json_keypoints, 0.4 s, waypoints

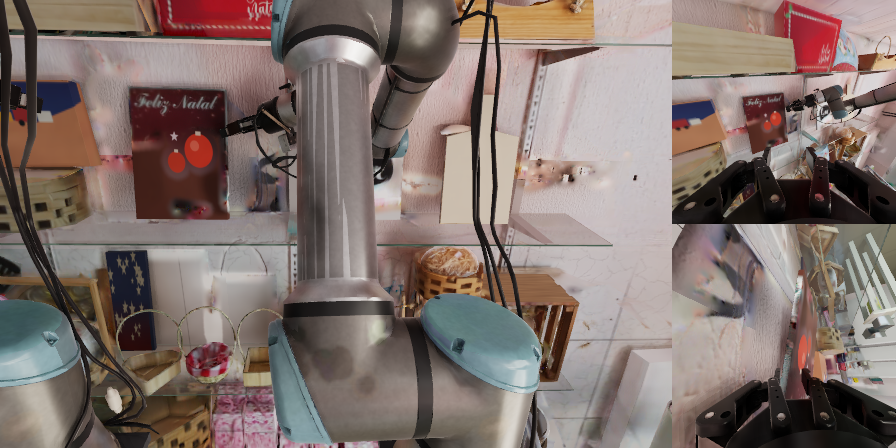R 738 149 226, 41 84 -35, -90 44 2, 36. L 347 380 334, 81 -43 -39, -47 -88 -1, 58. Camera -342 -67 418, 93 -5 -38, -4 -100 2
{"right": {"points": [688.3, 47.7, 267.3, 762.9, 136.4, 225.3, 712.5, 161.4, 226.3]}, "left": {"points": [249.7, 432.0, 381.4, 328.9, 346.0, 334.1, 365.5, 414.4, 334.6]}}

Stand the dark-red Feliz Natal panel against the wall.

{"right": {"points": [687.4, 39.9, 269.4, 762.2, 128.4, 227.6, 712.0, 153.5, 228.4]}, "left": {"points": [249.8, 432.2, 381.4, 328.9, 346.1, 334.0, 365.5, 414.4, 334.5]}}
